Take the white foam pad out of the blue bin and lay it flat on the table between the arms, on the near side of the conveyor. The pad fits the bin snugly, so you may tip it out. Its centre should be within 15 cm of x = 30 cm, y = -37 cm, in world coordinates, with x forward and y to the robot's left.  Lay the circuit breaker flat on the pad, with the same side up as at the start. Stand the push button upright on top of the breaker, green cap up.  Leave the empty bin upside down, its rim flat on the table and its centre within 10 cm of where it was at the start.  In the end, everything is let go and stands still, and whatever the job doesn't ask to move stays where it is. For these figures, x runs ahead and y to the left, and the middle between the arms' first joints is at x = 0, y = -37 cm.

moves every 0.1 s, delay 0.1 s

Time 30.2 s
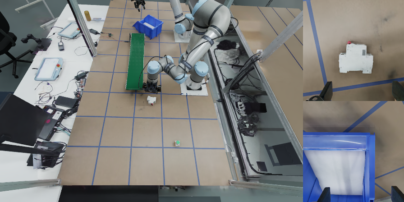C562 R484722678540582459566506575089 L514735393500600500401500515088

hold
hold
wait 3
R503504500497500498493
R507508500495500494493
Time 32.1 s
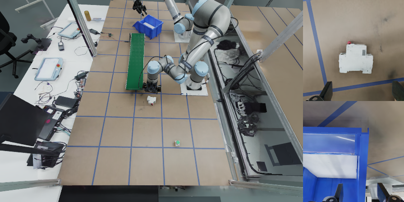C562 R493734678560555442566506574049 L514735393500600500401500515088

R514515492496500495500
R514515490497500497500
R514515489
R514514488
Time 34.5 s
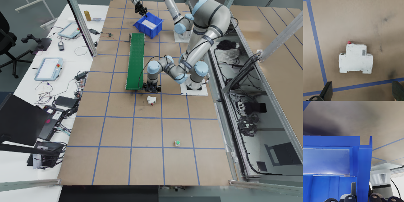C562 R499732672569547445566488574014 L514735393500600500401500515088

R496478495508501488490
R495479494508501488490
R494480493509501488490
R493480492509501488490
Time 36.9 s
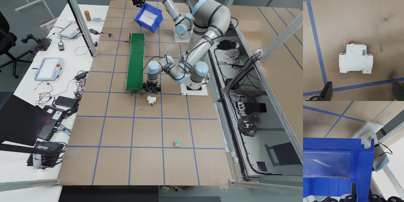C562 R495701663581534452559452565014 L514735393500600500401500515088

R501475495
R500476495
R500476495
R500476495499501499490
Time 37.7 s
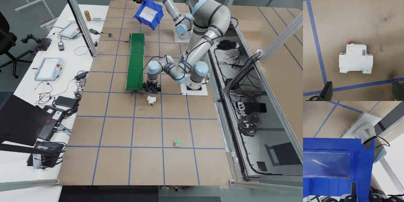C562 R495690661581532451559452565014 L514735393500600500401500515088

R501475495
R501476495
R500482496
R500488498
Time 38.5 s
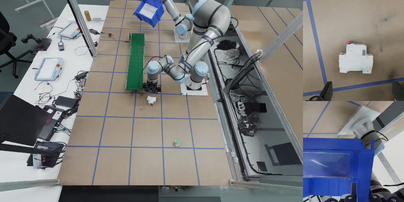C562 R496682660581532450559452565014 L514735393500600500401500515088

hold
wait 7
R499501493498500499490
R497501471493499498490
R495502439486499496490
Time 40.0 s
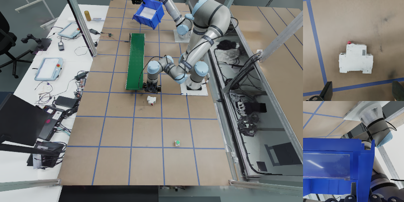C562 R494683639582519446556460573014 L514735393500600500401500515088

R509497397480502492490
R518496372477504489490
R530497350476506486490
R527497375480505488490
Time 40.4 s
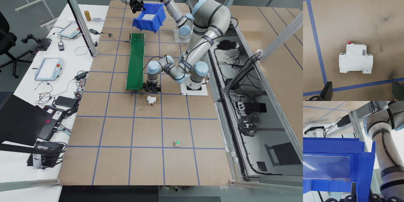C562 R496683609582501443555471578014 L514735393500600500401500515088

R540498358480507485490
R532498396487505489490
R545500382487507487490
R557503375489508486490
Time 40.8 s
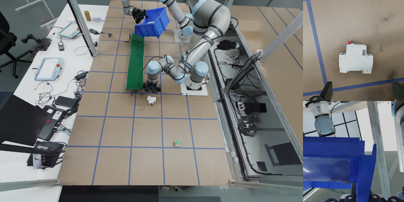C562 R505683574578480440556478580014 L514735393500600500401500515088

R549502400492507489490
R557505398493508488490
R560507406496508489490
R559508415497507490490
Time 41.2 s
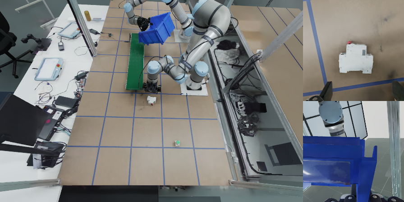C562 R516684551572469438558478578014 L514735393500600500401500515088

R550507433499506492490
R536505455500504494490
R522502474500502497490
R512500487
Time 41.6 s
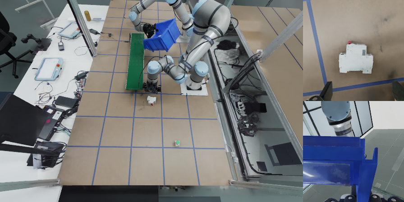C562 R529686533566463434561474575014 L514735393500600500401500515088

R506499494
R503498497
R502498499
R501498500
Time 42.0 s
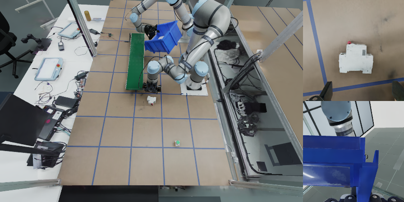C562 R530686531565462434561474575014 L514735393500600500401500515088

hold
hold
hold
hold
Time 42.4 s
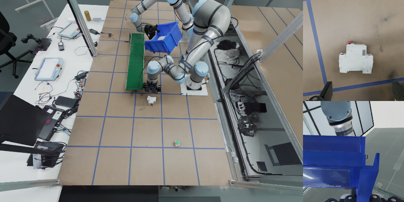C562 R530686531565462434561474575014 L514735393500600500401500515088

hold
hold
hold
hold
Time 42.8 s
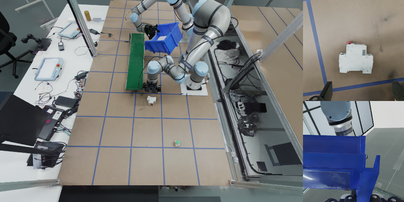C562 R530685531565462434561475575014 L514735393500600500401500515088

hold
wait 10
R499501501508498497490
R499501502515496495490
R498502504522494492490
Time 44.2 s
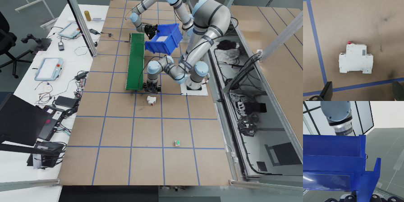C562 R530686531565463434560473575014 L514735393500600500401500515088

R498501505527493491490
R498501506529492490490
R498501506531492490490
R498501506531491490490
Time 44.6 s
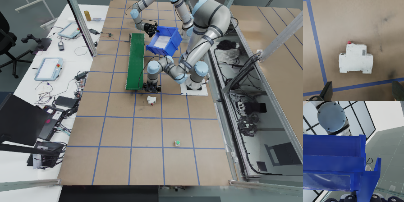C562 R530686532567472431553454571014 L514735393500600500401500515088

R498501506532491489490
R498501506532491489490
R498501507532491489490
R498501507532492490490
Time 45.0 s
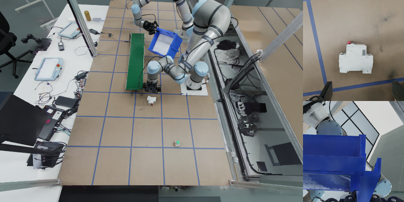C562 R529687534571486431542430558014 L514735393500600500401500515088

R498501507532492490490
R498502507531492490490
R498502507531492489490
R498507506529493487490
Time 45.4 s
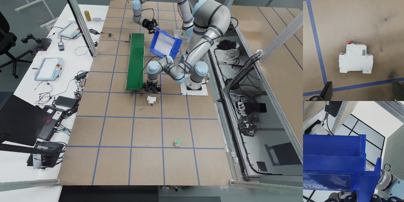C562 R528688535575496433533415542014 L514735393500600500401500515088

R499512504527494485490
R499516503523496484490
R500519502520498483490
R500522501518499483490
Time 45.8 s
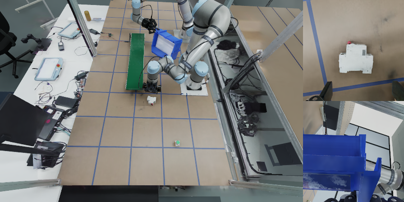C562 R528691537578502437519404521014 L514735393500600500401500515088

R500523500517500482490
R501518500513500486490
R501517500512500487490
R501517500511500487490
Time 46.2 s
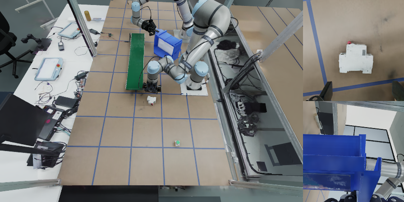C562 R528695537578500438507401509014 L514735393500600500401500515088

R501514500509500489490
R501515500509500489490
R500514500509500489490
R500514500509500489490
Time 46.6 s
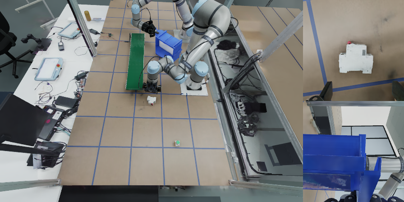C562 R528699537578498438498400501014 L514735393500600500401500515088

R500512500508501491490
R500511500507501492490
R500510500507501492490
R501510500507500492490
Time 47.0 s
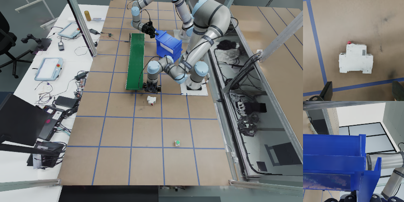C562 R528702537578496437489401493014 L514735393500600500401500515088

R501510500507500492490
R501509500506500493490
R500508500507500492490
R500507500508500492490
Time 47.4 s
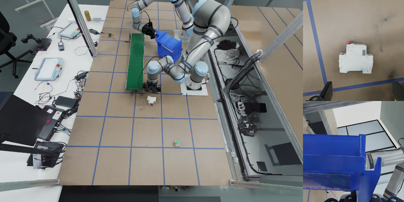C562 R528704537577494437483402488014 L514735393500600500401500515088

R500506500509500491490
R500505500507500493490
R500505500507500492490
R500504500507500492490
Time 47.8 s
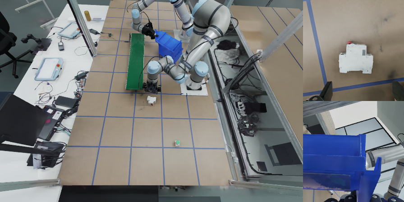C562 R528706537577494437477404482014 L514735393500600500401500515088

R501504500508500492490
R501504500508500492490
R501504500508500492490
R500504500507500493490
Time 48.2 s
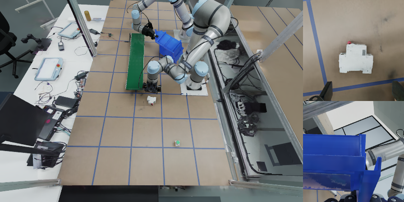C562 R528707537577493436471407476014 L514735393500600500401500515088

R500504500507500493490
R500504500507500492490
R500503500506500494490
R500503500506500494490
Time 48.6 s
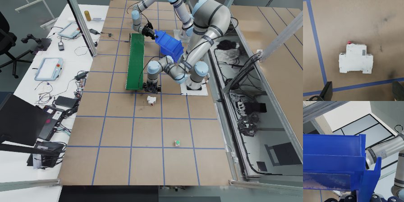C562 R528708537576492436466411470014 L514735393500600500401500515088

R501503500507500493490
R501504501507500493490
R501504501507500492490
R500503501506500494490
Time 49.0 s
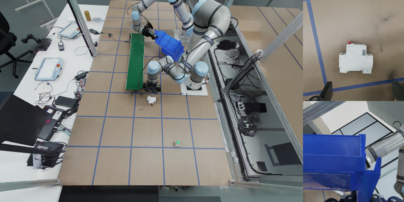C562 R528708537576492435462414466014 L514735393500600500401500515088

R500502500504500496490
R500501500503500497490
hold
hold
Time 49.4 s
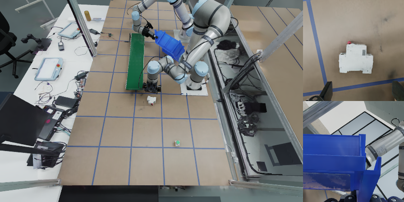C562 R528709537576491435459417463014 L514735393500600500401500515088

hold
hold
hold
hold
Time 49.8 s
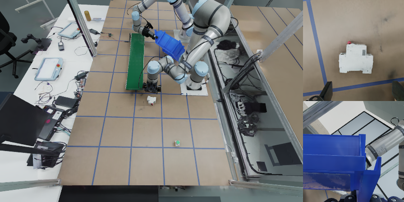C562 R528709537576491435458418462014 L514735393500600500401500515088

hold
hold
hold
hold
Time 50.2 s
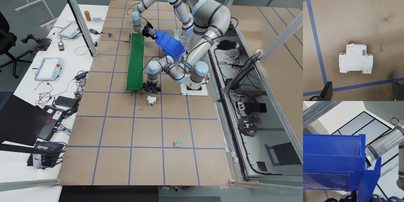C562 R528709537576491435458418462014 L514735393500600500401500515088

hold
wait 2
R497503496502500498490
R494506493505500496490
R493506493505500496490
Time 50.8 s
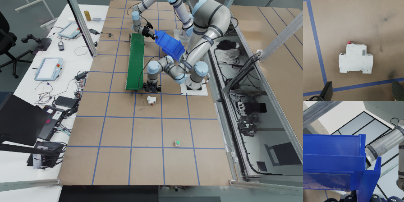C562 R528709537575491435457418462014 L514735393500600500401500515088

R492507491506500494490
R491507491507500494490
R492507491507500494490
R492507491507500494490
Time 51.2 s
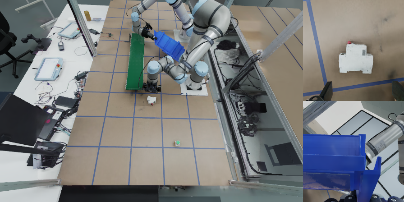C562 R526711535575491435454422458014 L514735393500600500401500515088

R492507491507500494490
R493507492506500494490
R493507492505500495490
R494507493505500495490
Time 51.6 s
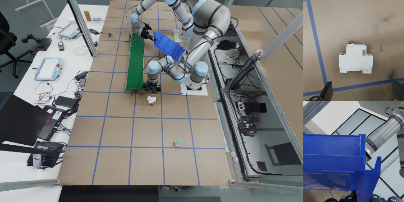C562 R524712533574491434450427454014 L514735393500600500401500515088

R494506494505500496490
R495506494504500496490
R495505495504500496490
R496505495504500497490
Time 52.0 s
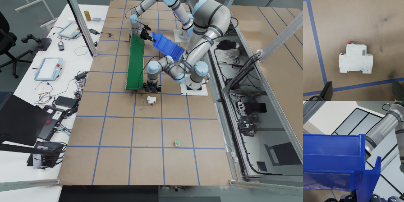C562 R523714531574491433447431451014 L514735393500600500401500515088

R496505496503500497490
R497504496503500498490
R497504497502500498490
R498503497502500498490
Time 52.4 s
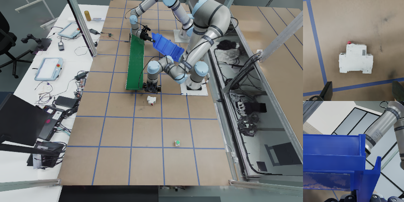C562 R522715530574490433445433449014 L514735393500600500401500515088

R498503497
R498503497502500498490
R498503497
R497503497502500498490
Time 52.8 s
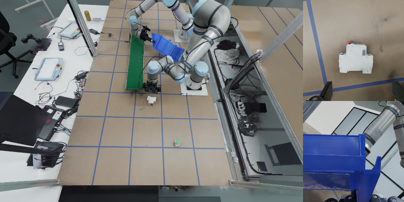C562 R521716530574490433444435448014 L514735393500600500401500515088

R497503497502500498490
R497503497503500498490
R498503497503500498490
R498503497502500498490
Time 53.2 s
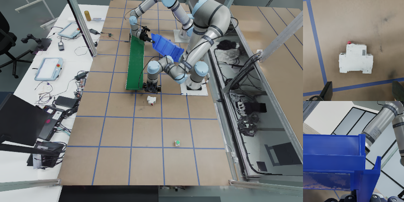C562 R521716529573490433443437447014 L514735393500600500401500515088

R498503497502500498490
R498503498
R499502498
hold
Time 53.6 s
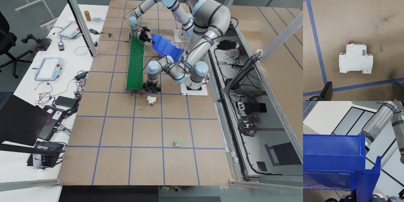C562 R520717529573490433442438446014 L514735393500600500401500515088

hold
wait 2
R499504498505499499490
R499507497510499498490
R499511496515499497490
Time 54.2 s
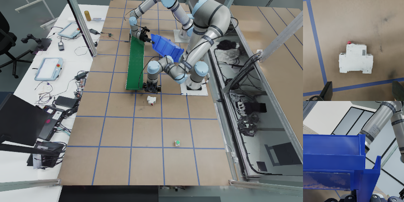C562 R520718528573490433442440445014 L514735393500600500401500515088

R499512496518499496490
R500510497515500496490
R500510498513500496490
R500509500511501496490
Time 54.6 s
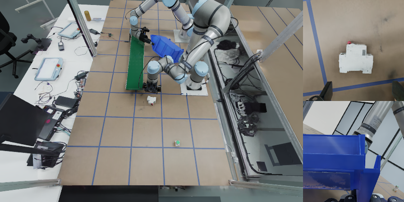C562 R520721527574497432440449438014 L514735393500600500401500515088

R500509501510501496490
R500509502509501496490
R500508502509501496490
R500508502508501496490
